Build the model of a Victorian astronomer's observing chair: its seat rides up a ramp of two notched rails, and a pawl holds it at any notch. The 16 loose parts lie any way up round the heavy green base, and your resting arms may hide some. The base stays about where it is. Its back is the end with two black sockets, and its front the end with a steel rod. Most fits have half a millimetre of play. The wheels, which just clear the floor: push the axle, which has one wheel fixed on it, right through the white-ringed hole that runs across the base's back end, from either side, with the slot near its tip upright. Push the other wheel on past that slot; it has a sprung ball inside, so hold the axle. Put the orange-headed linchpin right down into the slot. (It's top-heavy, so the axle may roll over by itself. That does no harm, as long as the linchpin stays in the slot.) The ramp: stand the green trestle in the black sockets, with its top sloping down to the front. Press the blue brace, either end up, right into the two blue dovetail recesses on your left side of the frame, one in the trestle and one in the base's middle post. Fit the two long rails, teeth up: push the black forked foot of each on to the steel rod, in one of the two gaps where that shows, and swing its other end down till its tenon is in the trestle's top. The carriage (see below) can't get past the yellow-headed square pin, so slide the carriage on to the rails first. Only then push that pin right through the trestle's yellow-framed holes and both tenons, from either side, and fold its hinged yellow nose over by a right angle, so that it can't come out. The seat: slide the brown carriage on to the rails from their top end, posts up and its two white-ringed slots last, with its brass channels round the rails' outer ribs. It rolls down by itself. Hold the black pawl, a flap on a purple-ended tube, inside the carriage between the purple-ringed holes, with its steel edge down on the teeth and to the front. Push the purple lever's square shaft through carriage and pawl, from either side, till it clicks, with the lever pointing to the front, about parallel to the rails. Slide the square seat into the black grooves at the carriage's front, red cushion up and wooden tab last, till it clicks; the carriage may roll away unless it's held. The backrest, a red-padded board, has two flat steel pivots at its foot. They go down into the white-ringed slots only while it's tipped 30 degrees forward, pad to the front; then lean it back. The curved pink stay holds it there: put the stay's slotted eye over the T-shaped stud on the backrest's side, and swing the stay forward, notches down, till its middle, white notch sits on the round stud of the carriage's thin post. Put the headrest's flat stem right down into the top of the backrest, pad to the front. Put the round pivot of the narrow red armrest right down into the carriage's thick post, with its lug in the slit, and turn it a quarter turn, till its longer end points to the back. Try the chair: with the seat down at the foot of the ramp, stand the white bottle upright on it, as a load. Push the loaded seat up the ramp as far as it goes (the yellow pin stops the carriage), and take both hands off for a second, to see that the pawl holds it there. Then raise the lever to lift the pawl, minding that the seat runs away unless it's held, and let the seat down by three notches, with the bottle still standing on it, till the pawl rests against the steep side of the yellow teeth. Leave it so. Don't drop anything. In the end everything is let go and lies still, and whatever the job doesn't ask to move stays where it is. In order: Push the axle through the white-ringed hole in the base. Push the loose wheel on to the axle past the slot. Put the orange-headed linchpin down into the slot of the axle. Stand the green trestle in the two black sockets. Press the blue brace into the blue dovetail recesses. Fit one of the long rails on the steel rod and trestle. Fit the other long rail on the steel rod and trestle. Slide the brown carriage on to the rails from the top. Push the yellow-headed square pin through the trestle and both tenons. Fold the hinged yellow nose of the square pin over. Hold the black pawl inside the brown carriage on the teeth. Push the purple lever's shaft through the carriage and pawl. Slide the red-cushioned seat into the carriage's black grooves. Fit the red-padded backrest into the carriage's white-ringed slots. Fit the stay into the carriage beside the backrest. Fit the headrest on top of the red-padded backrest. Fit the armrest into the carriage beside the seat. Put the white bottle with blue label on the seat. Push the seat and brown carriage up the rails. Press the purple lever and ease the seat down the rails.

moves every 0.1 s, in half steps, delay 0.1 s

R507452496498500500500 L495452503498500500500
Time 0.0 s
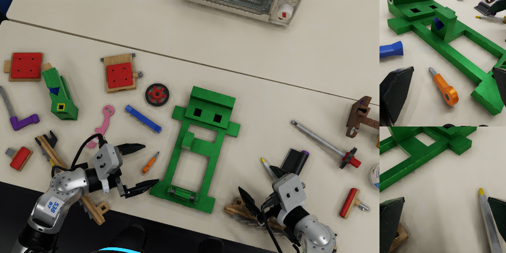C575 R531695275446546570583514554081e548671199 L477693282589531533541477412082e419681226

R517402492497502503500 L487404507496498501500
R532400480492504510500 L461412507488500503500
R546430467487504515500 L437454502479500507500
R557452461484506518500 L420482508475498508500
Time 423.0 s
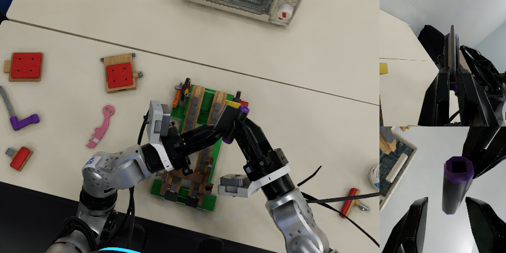C575 R517646293453494588452418469036e561637214 L512647289592492538520426435007e451682251

R496494501
R496494499
R498496500
R500496500
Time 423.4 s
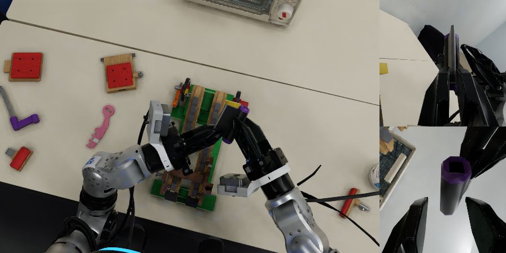C575 R517645293453494588452418468036e560637214 L512647289592492538520426435007e451682251

R500496500
R498496500
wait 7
R500498500502500502500
hold
hold
hold
hold
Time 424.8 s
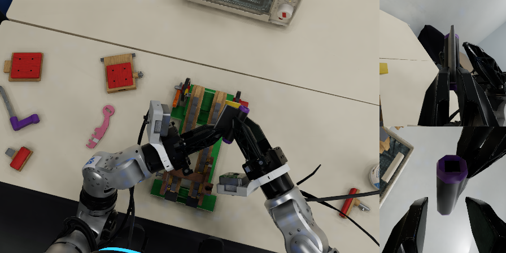C575 R517644293453492588453418467036e560637214 L512647289592492538520426435007e451682251

R502502500498500500464
R502502500498500500464
R502502500498500500479
R502500500500502498483
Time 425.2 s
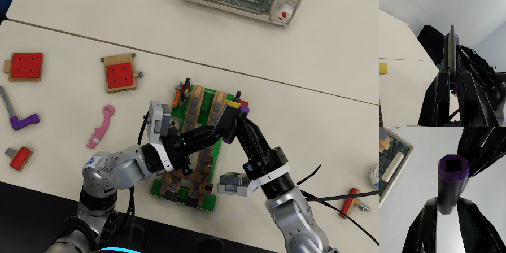C575 R517644293453492588453418467018e560637214 L512646289592492538520426435007e451682251

R502500498500500498483
R502502500500502500483
L500500500500500500514
L500500500500500500514
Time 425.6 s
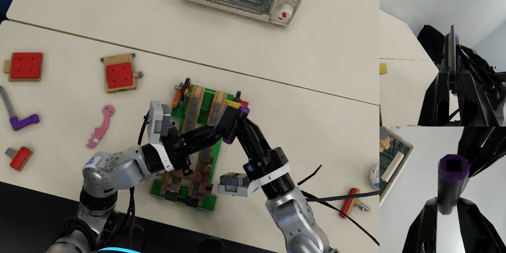C575 R517645293453492588452418468017e560637214 L512647289592492538520426435009e451682251

L489500496500500498510
L477502491
L468502487
L470500484
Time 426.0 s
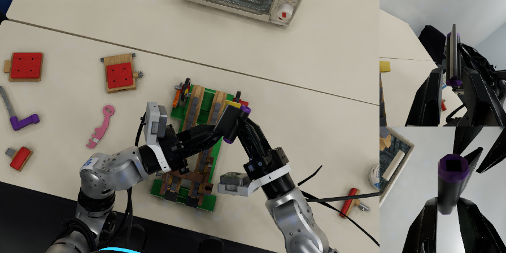C575 R518644293454492588452418468017e561637214 L510647288592492538520426436019e450682250

L474500485
L479500488
L479500490
L481500490
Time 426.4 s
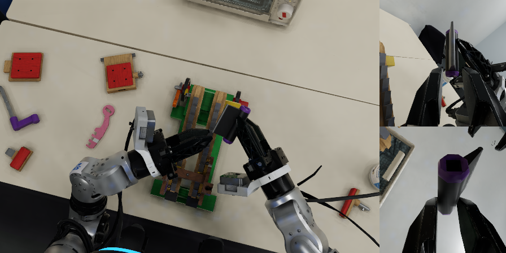C575 R517645293454493588452418468017e561637214 L506647286592491538520426435019e447683249

L481500490
L483500489
L486500493
L493500495
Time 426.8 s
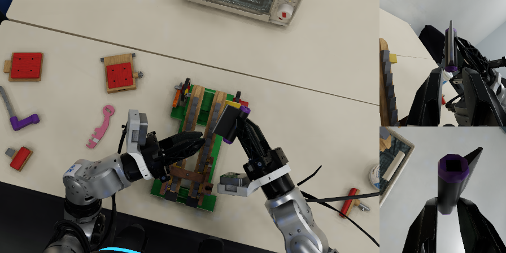C575 R517645293454493588452418468017e561637214 L503647285592491538520426435019e445684248

L495500497
hold
hold
hold
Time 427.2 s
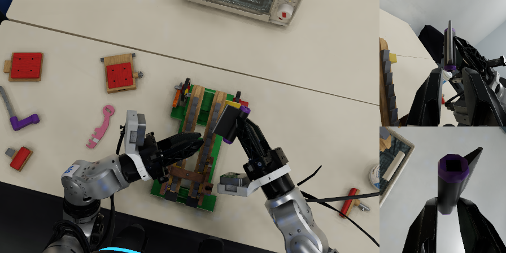C575 R517645293454493588452418468017e561637214 L503647285592491538519426435019e445684248

hold
hold
hold
hold
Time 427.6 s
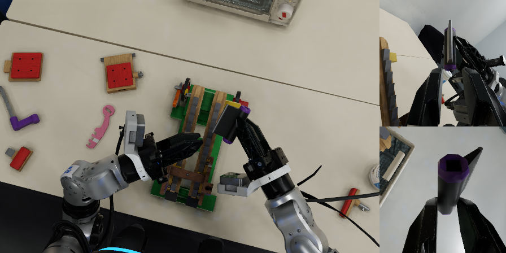C575 R517645293454493588452418468017e560637214 L503647285592491538519426435019e444684248

R490512492490488494490 L484512518504488509500
R478524486483478487490 L468520538510474516500
R477538479476470483490 L452532552511464522500
R483548477472470484490 L445538555509462523500
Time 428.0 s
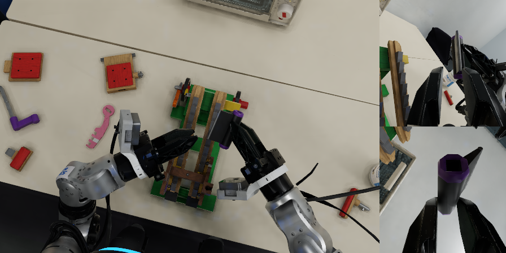C575 R514648291444502583450419469017e560635214 L498650289588496547532430436019e442684247

R492534483479482490490 L463526537505474515500
R495532479478482493490 L461526537506474517540
R496534472474480494490 L452530542506470519540
R499526478480484494490 L460526534504476518540
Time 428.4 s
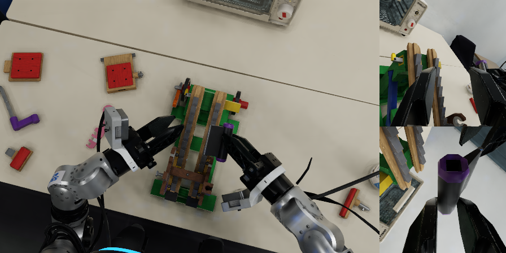C575 R512655286434518573448419473017e560634213 L490656296579504562549437441053e439684245

R494524473480482494490 L457526534504474518528
R488522466478476493490 L447532539502470520515
R489518472482480494490 L454526533502474516505
R479514470486478493490 L449524530502476518500
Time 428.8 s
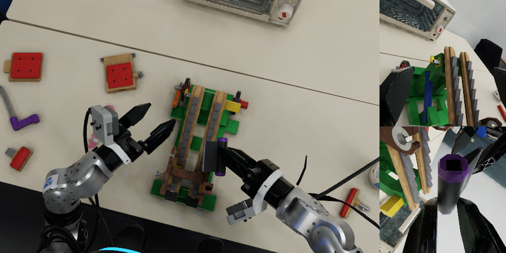C575 R510659281426529561448418476017e560633214 L483661301568511572564443448081e436685243

R467510464490472490490 L440530532500472520500
R471506472492476492490 L447526526500474518500
R470506474495476489490 L444526525498474517500
R463504471499474486490 L434530525499470521500
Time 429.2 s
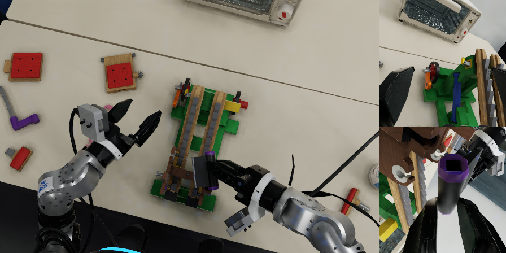C575 R505661275420536547447420472017e560633216 L474665305556517581575449458081e433685241

R468500476499476488490 L441528521498474517500
R470502474501476487490 L437526520496472517500
R467502473505474485490 L428526518496470519500
R472500478505478487490 L434526517496474517500
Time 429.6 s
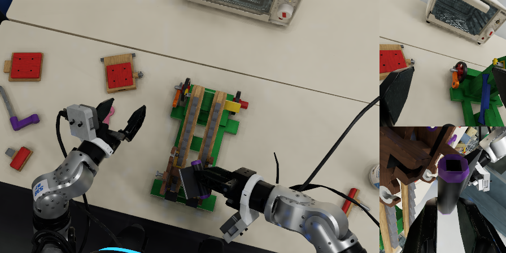C575 R499662271417543535445425462017e560634219 L464671308541525588586457472081e431685239

R474502475507476484490 L433526511494474518500
R474504475508476482490 L424528509492470520500
R476502477507478484490 L430528508492472518500
R481504478507478484490 L427528504492472518500
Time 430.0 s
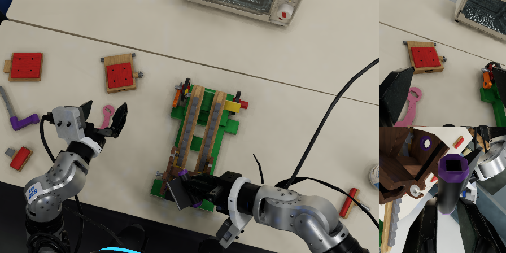C575 R494663267417550525444433451017e559634222 L453676310525533591593465487081e428684237

R483506477510478481490 L420530500492470518500
R485504481509480484490 L426526498491472516500
R488504482511480483490 L425524494491472516500
R488506484512478481490 L420526489490470519500
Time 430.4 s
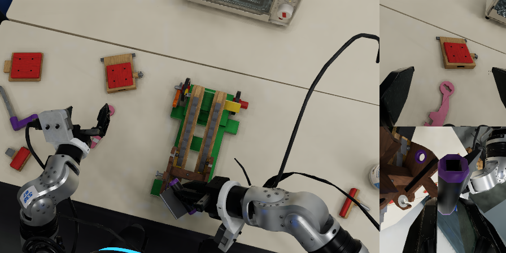C575 R491664263420557518445442440017e558634226 L442680309509539592596473502081e426684234

R491506486513482483490 L426524488489472517500
R493506487512482481490 L425522486489472517500
R495506489514482480490 L419524479487470517500
R496504491513484483490 L425522478487472515500
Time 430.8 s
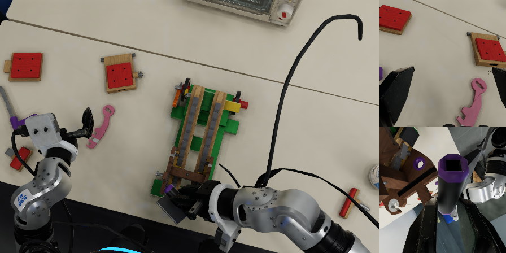C575 R490665261425565514447455428017e557633229 L430685306491546588597482519081e425684231

R498506492514484480490 L424520474487472515500
R499506494518482480490 L421522469485470516500
R499506494516484482490 L427520469487474513500
R502506498516486482490 L436514469488476511500
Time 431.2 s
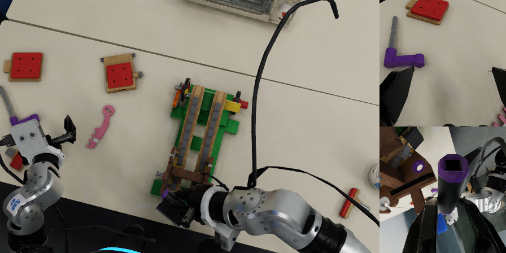C575 R489666260432572513451468419017e555632232 L419689301474551582593492535081e424684228

R500502502516486482490 L442514468490476510500
R500500502514488482490 L446512469490478508500
R502500502510494488490 L460508478494484508500
R505502503515490484490 L475502489495490505500
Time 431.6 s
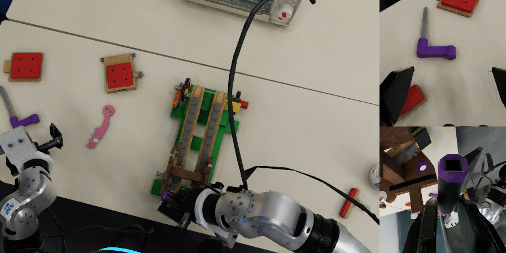C575 R489666260438577515455481413017e554630235 L411691296463554576589498545081e423683226

R505504505522484479490e488498519 L487502495497496505500
R505502511529482473490e485494524 L489502496
R505498515531482473490 L491498498
R507500521533484474490 L489500496
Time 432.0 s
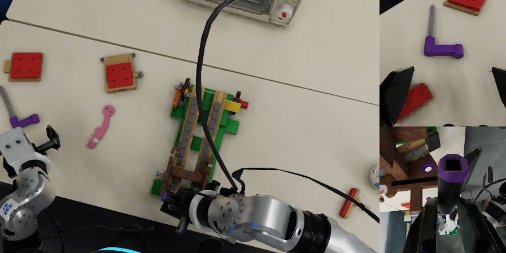C575 R489666260447582520464499407017e552629238 L410691296462555575589499546081e423683226

R507502523533486474490 L489500496
R507506521529490481490 L489498496
R505512515521492485490 L489498498
R505516513516494488490 L489498498
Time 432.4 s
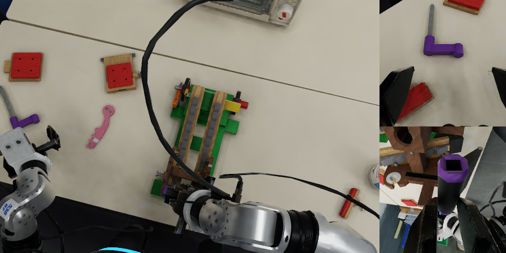C575 R490667263454583531473520406017e549628241 L411691296463555575589499545081e423683226

R503516512514494491490 L489498498
R503514512512496491490 L489498498
R502508510507498494490e498494500 L489498498
R503504505e500490498 L491498498
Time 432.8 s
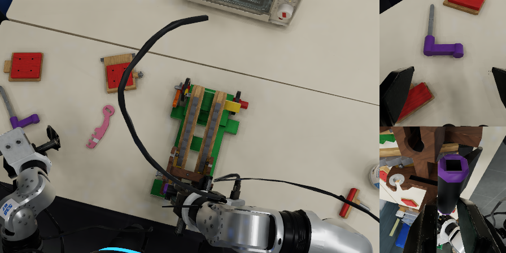C575 R490670265457583535478528407017e549629242 L410691296463555575589499545081e423683226

R503500503 L489498498
L491498498
R501498504 L491498498
R501498504 L489498498
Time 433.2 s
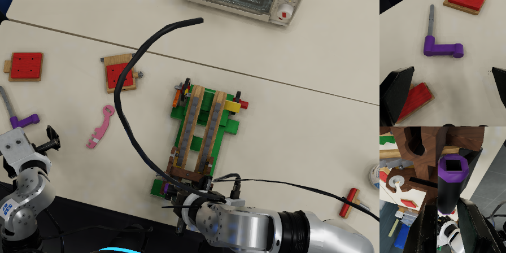C575 R490670265457583535478528407017e549629242 L410691296463555575589499545081e423683226

R501498504 L489498498
R501500504 L491498498
R501500504 L489498498
R501498504 L489498498
R501498504 L491498498
R501498504 L489498498
R501498504 L489498498
R501498504 L491498498
R501498504 L489498498
R501500504 L489498498
L491498498
L489498498
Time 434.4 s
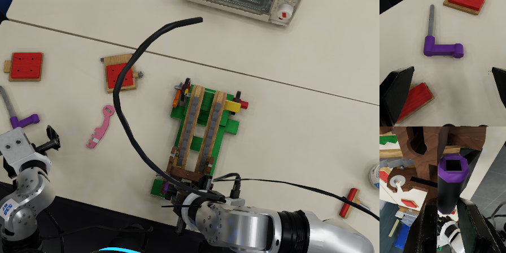C575 R490670265457583535477528407017e549628242 L410691296463555575589499545081e423683226

L489498498
L491498498
L491498498
L491498498
L489498498
L489498498
L491498498
L478512511500494502500
L468522522501494504500
L461526527499494506500
L466520524499494506500
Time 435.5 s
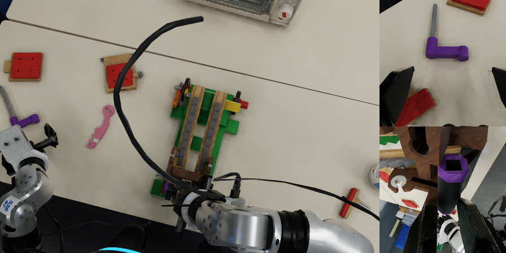C575 R490670265457583535477528407017e549628242 L407694299461555574588500547081e422683226

L474516520501496504500
L481512517
L483510516
L485506514
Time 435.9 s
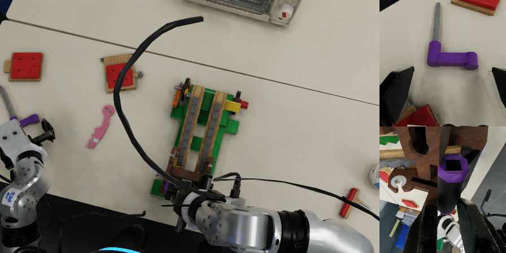C575 R490670265457583535477528407017e549628242 L404698302460555573588500548081e421682228

L486504511
L486504509
L486504511
L486504509
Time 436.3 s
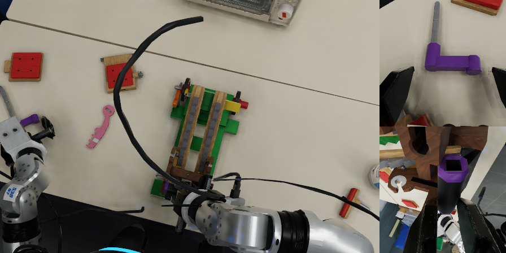C575 R490670265457583535477528407017e549628242 L403699303460555573588500548081e421682229

L489500507
L491496504
L493494504
L492494502
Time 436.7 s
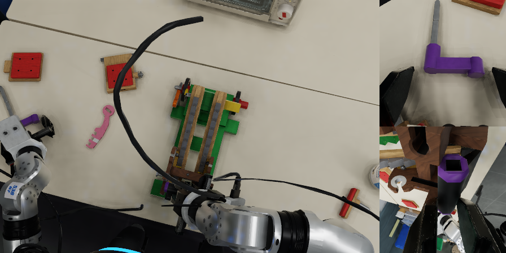C575 R490670265457583535477528407017e549628242 L403700304460555573588500548081e421682229

L492494502
L492494502
L492494502
L492494502
L492494502
L494494501
L496496501
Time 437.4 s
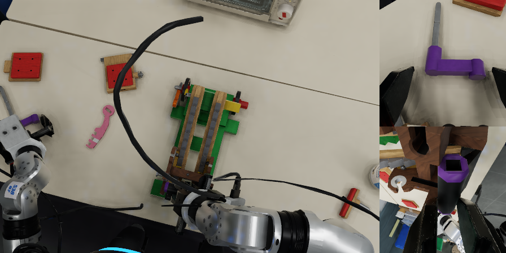C575 R490670265457583535477528407017e549628242 L402700304459555573588501548081e421682229

hold
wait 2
L498498498500500500460
L498500498500500500460
L500490498500500500460
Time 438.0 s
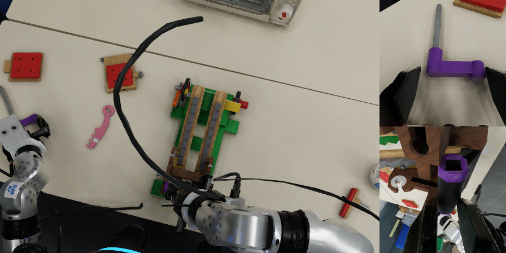C575 R490670265457583535477528407017e549628242 L402699305459554573588501548060e421682230

L500482498498500500460
L502462498500500500460
L504446499500502498460
L504462499
